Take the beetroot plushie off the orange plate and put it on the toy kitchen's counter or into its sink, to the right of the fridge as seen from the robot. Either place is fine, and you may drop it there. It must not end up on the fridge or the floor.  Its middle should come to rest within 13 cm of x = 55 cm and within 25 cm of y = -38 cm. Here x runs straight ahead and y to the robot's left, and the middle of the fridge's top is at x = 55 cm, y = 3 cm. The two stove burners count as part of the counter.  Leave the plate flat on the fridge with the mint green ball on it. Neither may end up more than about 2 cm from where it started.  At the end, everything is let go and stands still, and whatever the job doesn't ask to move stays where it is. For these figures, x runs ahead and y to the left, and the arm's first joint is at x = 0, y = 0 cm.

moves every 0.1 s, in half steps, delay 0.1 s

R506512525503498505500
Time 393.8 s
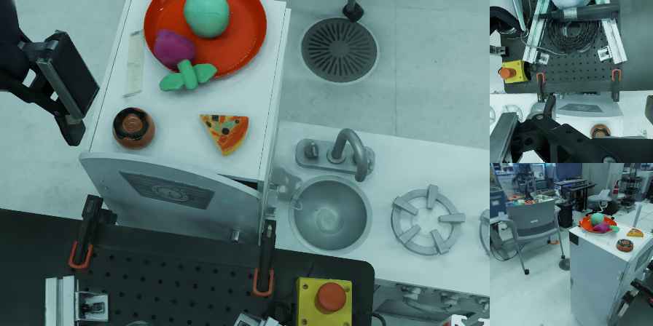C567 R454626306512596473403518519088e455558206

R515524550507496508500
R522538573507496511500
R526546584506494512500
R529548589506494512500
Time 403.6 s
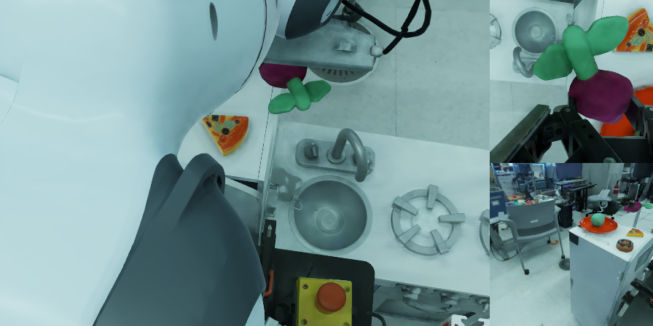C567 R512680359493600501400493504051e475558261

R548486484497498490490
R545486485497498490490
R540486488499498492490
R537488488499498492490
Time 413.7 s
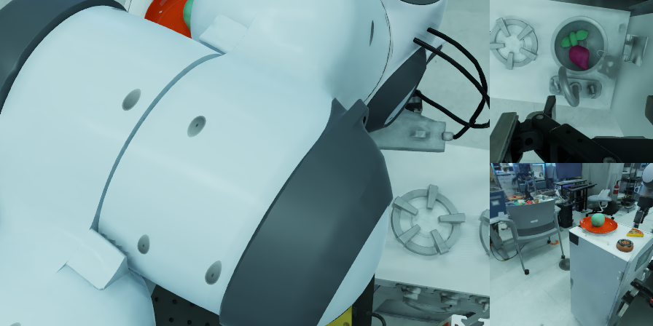C567 R541716351499600499400499504088e490572279

hold
hold
hold
hold
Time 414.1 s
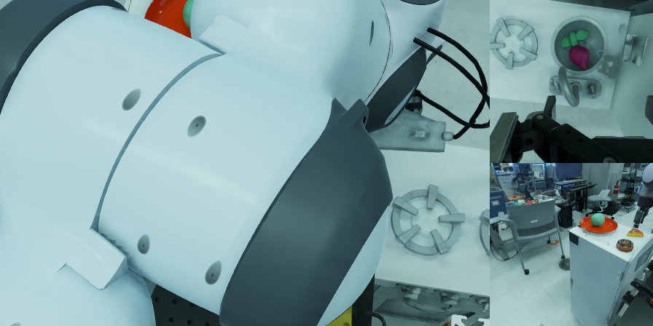C567 R541716351499600499400499504088e490572279

done
